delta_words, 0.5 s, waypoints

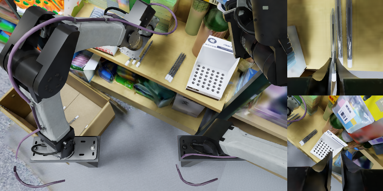R 196 342 295, -1 43 90, 92 -36 18, 15. L -30 675 452, 13 87 47, 85 15 -51, 7. Camera 1154, 1 92 39, 100 -1 0

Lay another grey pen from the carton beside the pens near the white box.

R right 0 tipaway 0 close 1 L right 3 up 18 away 21 tipaway 5 ccw 3 tipright 2 close 7
